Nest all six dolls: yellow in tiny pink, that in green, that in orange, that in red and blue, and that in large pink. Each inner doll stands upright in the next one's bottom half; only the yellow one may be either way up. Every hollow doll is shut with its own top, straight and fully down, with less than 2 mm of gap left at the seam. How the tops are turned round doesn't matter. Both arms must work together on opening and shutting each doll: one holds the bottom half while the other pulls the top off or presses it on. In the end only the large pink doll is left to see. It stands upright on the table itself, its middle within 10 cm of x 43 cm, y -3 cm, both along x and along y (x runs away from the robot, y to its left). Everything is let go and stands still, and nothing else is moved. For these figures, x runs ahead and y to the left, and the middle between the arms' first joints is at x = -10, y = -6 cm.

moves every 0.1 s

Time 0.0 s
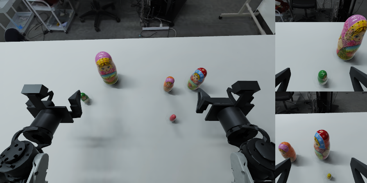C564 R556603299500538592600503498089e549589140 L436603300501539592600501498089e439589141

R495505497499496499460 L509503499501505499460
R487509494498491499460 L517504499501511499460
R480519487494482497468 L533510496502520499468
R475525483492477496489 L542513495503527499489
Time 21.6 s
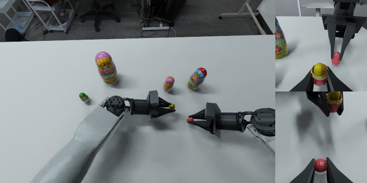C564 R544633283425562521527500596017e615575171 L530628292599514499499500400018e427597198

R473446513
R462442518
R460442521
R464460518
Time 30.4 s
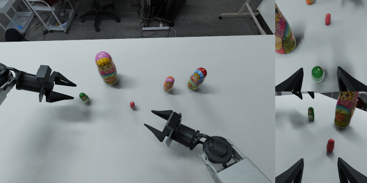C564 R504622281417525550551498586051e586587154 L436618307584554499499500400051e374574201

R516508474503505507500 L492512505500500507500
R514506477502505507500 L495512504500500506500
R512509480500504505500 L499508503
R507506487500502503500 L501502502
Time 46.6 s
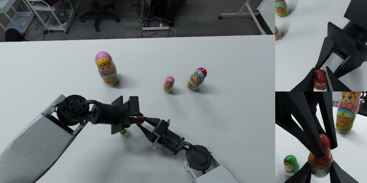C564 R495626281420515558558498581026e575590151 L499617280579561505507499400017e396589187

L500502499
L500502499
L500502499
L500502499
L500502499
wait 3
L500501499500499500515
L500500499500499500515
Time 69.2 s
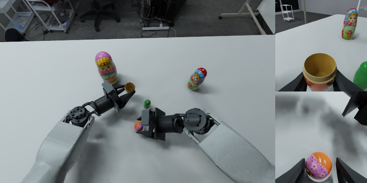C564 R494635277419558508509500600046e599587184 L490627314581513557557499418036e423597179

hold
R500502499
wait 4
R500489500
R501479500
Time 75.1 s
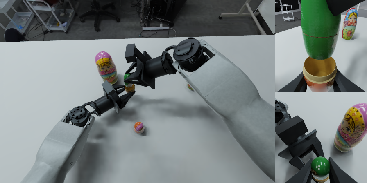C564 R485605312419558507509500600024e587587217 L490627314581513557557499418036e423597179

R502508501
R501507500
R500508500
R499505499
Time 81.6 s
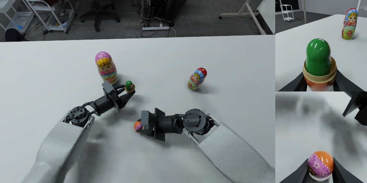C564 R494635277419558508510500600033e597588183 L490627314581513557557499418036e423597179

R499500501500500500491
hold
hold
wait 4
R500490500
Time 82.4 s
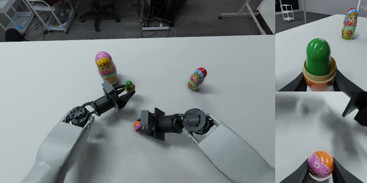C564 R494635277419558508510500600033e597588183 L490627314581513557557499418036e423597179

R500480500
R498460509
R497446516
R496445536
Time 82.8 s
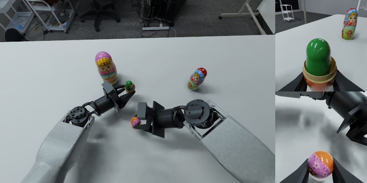C564 R492624278419558506509502600033e598588185 L490627314581513557557499418036e423597179

R493450546
R490457552
R488458553
R488463552
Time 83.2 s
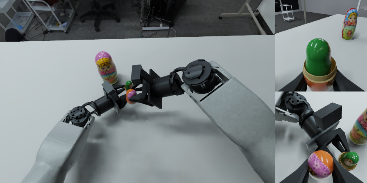C564 R489606297419558507509500600033e593588203 L490627314581513557557499418036e423597179

R490468550
R493492535
R496513520
R498525504
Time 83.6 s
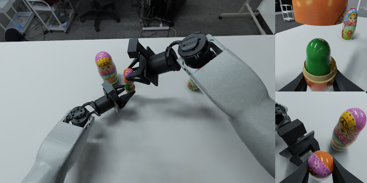C564 R487602313419558509510499599033e587587216 L490627314581513557557499418036e423597179

R499525497
R500514498
R499507499
R498505500
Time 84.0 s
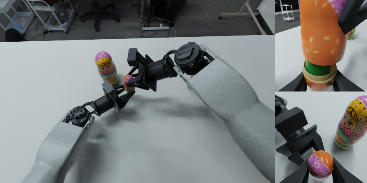C564 R486608312419558508509500600033e587588215 L490627314581513557557499418036e423597179

R498506500
R499504500
hold
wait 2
R500505499
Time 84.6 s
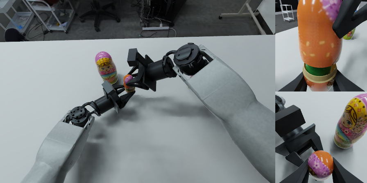C564 R486609312419558508510499600033e586588215 L490627314581513557557499418036e423597179

R500510499
R500511499
R500510499
R499507500
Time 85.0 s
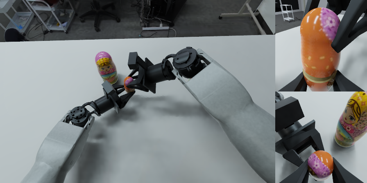C564 R486612312419558508510499600033e586589214 L490627314581513557557499418036e423597179

R500506500
R500508499
R500510497498500500490
R500509497
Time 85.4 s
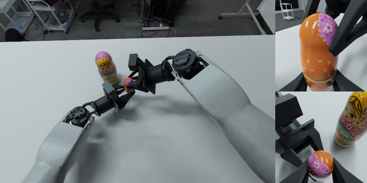C564 R486614312419557508510500600033e585589214 L489628314581514556557499418036e423597179

R500506498
R500504498 L501498500
R500503498
R500502498
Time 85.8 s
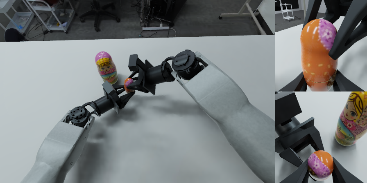C564 R486615312419558508510500599033e585589214 L489628313581514556557499418036e423597179

R500502498
R500502498
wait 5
R500498500
R500496501
R500495501 L500500500500500500527
R500495501 L500501500500500500527
R501495501 L493500495500500501518
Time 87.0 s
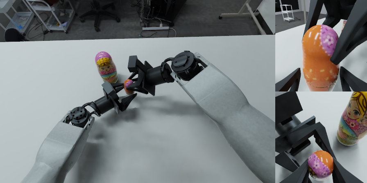C564 R486615311419558507510501600033e585589213 L490627313581513557557499418060e422597178

R501495503 L486500491
R512497498 L481499486
R524499493 L476503483
R544506481501500500490 L479504485
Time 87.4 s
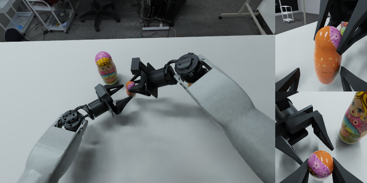C564 R490615308418557507509501600033e589588210 L484625309582512556556499417061e419596174

R561511476 L484504488
R556518476 L490502493
R543523480 L493502495
R522521489 L496503497
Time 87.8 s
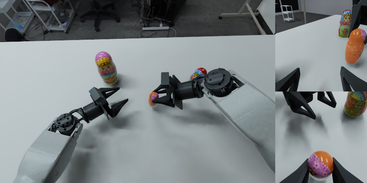C564 R510623300419559508510500600033e601585199 L481624307582513556557499418061e417595171

R508519496 L497503498
R503512502 L498503499
R501506504 L498503499
R501502505501501500515 L498503499
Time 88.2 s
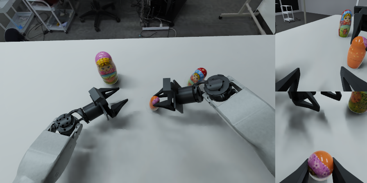C564 R510626299418557507508500600033e601585197 L481624307582513556557499418061e417595171

R502502504501501499515 L498503499
R502501504500501499511 L498503499
R501498503 L498502499
R501497504 L499501500
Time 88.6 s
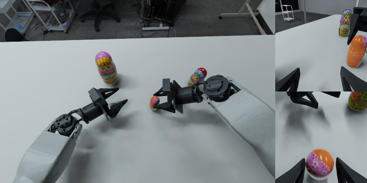C564 R511628299419558507509500600046e601585197 L480625306582513556557499418061e416595171

R501497504
R501498502
R500498501
hold
R500488501 L502498505500500500515
R500477501 L505496509500500500515
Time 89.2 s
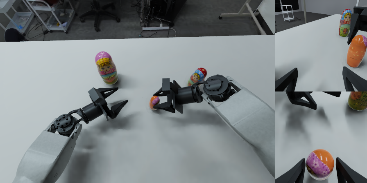C564 R510626299419558507510501600046e601585197 L480625307581513556557499418071e416595171

R503455502501499501525 L505496510500500500508
R509439505502498501525 L504495509
R528443514502498501513 L502498505
R543454521502497501500 L502500502
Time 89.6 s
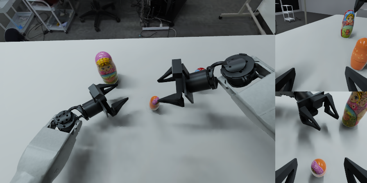C564 R515604301417555505506501600070e607581200 L480624309581513557557500418075e416595173

R558479527
R563494529501499499500
R564502530500499500500
R564502529500498500500
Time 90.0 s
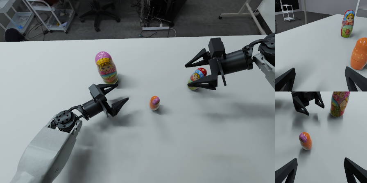C564 R539601312416555503504500600070e614575206 L481624309581514556557500418075e416595174

R561501529501499500500
R558498529501499500500
R548501524
R540504520501500500500
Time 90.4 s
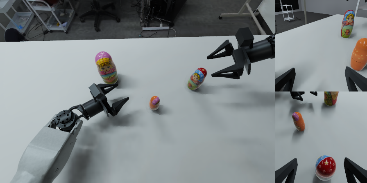C564 R560602321416554502502500600070e617570212 L481624309581514556557500418075e417595174

R525508512
R516511508500499501500e504493509
R507510503e505493506
R505508501
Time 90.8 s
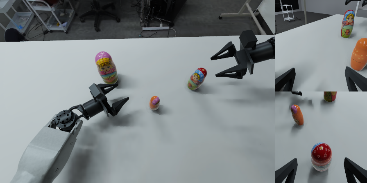C564 R564607323415553499500502600070e618569215 L481624309581514556557500418075e417595174

R505500503
R504498502
R503499501
R503499501
R502499501
R502499501
R502499501
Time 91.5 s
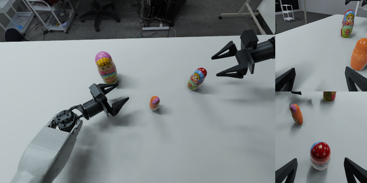C564 R565606323415553500500501600070e618568215 L481624309581514556557500418075e417595174

hold
hold
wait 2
R491507500
R481514499
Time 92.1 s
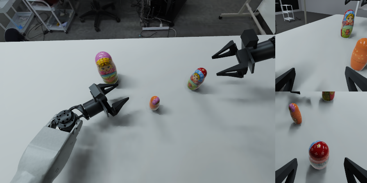C564 R565607324416554501501500600070e618569216 L481624309581514556557500418075e417595174

R476522499
R472529497
R480527498
R489521499
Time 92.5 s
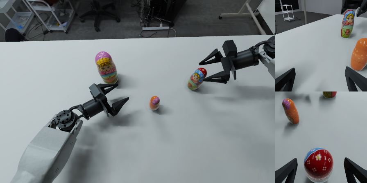C564 R556617324415553500500500600070e613572216 L481624309581514556557500418075e417595174

R495514499500500500460
R498508500500500500460
R498504499500500500460
R498503499499500500460
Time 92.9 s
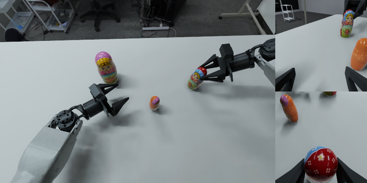C564 R556619324415553501501500600044e612573217 L481624309581514556557500418075e417595174

R498503499499500500460
R498502499500500500460
R499502499
R498503499
R498502500
hold
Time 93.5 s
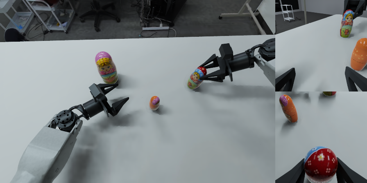C564 R556619324415553501501500600044e612573217 L481624309581514556557500418075e417595174

hold
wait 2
R499490500
R498479500
R477471498500501500490
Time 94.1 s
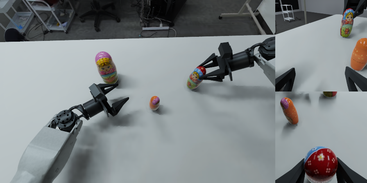C564 R555618324416554500501500600044e612573216 L481624309581514556557500418075e417595174

R459467497500502501490
R441479495500501501490
R431492494501501501490
R425500491
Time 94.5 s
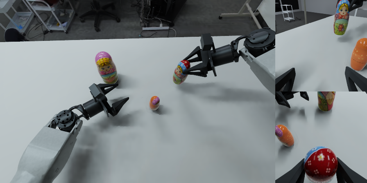C564 R537609325417555506506499600044e609576216 L481624309581514556557500418075e417595174

R426499491499501502490
R433495494 L504501503
R438496495500501502490 L509502506
R450495497 L512501508
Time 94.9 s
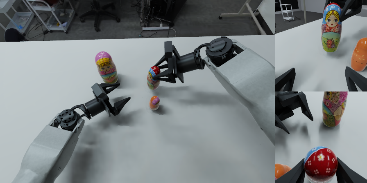C564 R508612321416554506508501600044e596583218 L483625310582514556557500418075e418596175

R458494498 L513500509
R470494499501500501490 L509500508
R478494500 L506501506
R486495499 L502500504
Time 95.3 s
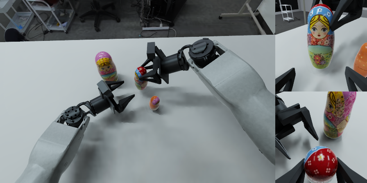C564 R497612321416554507509500600044e590585219 L486625313582514556557500418075e420597178

R491496500
R495496500
R498496500
R499497499
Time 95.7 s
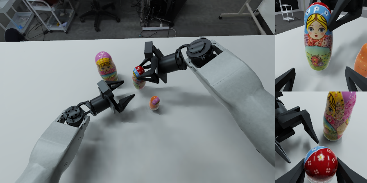C564 R496611321416554507509500600044e589586219 L486625313582514556557500418075e420597178

R499497499
R499498500
R500498500
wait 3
L508503506
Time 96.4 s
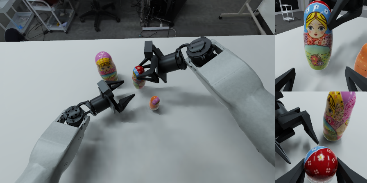C564 R496611321416554508509500600044e589586220 L487625314582514556557500418075e421597179

L515505512
L523504517
L525502520
L520500517
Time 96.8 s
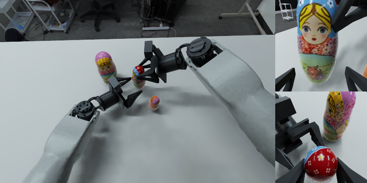C564 R496610321416554507509500600044e589586220 L494628319582514556557499418075e425598184

L516500513
L510500507500500499460
L506501504500500500460
L502500502500500500460
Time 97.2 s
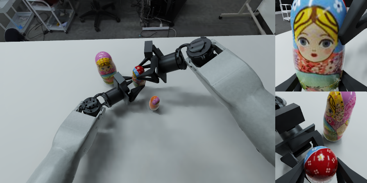C564 R496610321416553508509500600044e589586220 L499628322581514557557499418049e429598188

L501500501501500500460
L500500500500500500460
L500501499500501500460
hold
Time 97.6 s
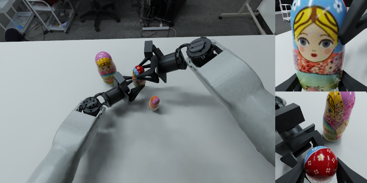C564 R496610321416554508509499600044e589586220 L499628323581514556557499418049e429598188

R499494501500502500490
R499489502501503500490
R499485502502507501490
R499483502502511501490 L500502499
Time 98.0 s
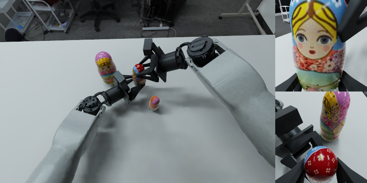C564 R496607322417554514516499599044e589586218 L499627323582513556557500418049e429598189

R499480501502513502490 L500503498
R498484499501513501490
R497485496499507500490
R497482496
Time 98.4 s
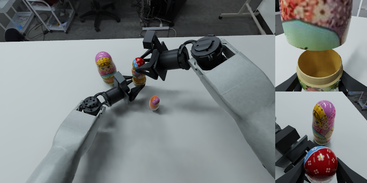C564 R496600322419553526530498596044e589588213 L499628323582513556557499418049e429598189

R511490505500499500490
R524499512501497500490
R547518522500495499490
R562530528500494498490
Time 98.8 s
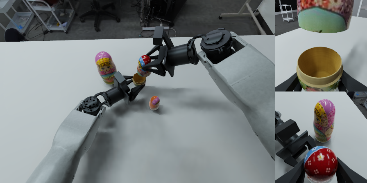C564 R504601325416552519521499598044e592586216 L499627323582513556557499418049e429598189

R551547524500494498490
R532559515499494498490
R511559505498494499490
R498553498498494500490
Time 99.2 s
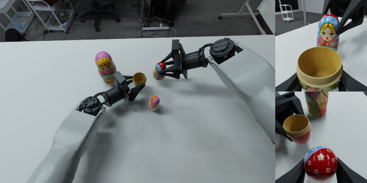C564 R518622331416553511513500599044e594583221 L499627323582513556557499418049e429598189

R497537501499496500490
R499525504
R500512505501499500516
R501508504501500500516
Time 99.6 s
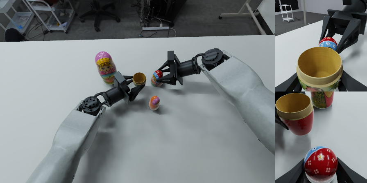C564 R516631330416553507509501600050e591584222 L499627323582513556557499418049e429598189

R500505502500500500515
R500503500
hold
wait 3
R500489501
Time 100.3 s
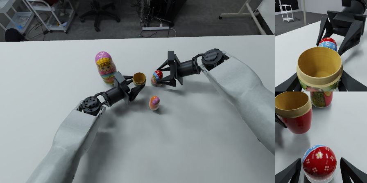C564 R516632330416553507509501600059e591584223 L499627323582513556557499418049e429598189

R500477501 L500500501501500500490
R500457491501498500500 L500500501502500501490
R504445483501497500500
R509464460501497499500 L500500501502500501490
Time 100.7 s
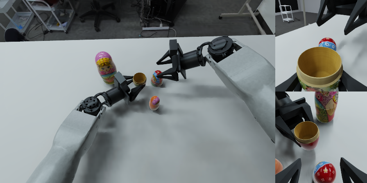C564 R515613327415552506506498600059e596582220 L499627323582513556556501417049e429598189

R510492441500496498500
R508511436498496498500
R505516442497496499500
R505507462
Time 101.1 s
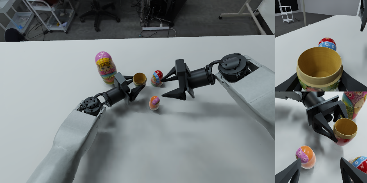C564 R517615305415553501501500600059e605581205 L499627323582513556556501417049e429598189

R503501474
R504500486
R504502490499499499500
R502502494
